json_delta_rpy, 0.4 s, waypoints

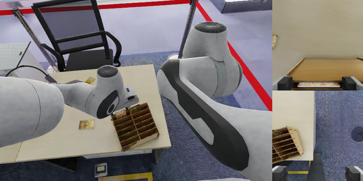R 337 -253 309, 1 -2 -100, 0 -100 2, 78. L 381 16 151, 1 0 -100, 29 -96 1, 67. Camera 34 -61 777, 59 -2 -81, -9 -100 -4

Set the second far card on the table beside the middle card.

{"left": {"position": {"x": -1.8, "y": -0.6, "z": -0.5}, "rotation": {"roll": 0.0, "pitch": 0.0, "yaw": -0.1}, "grip": 0.68}}
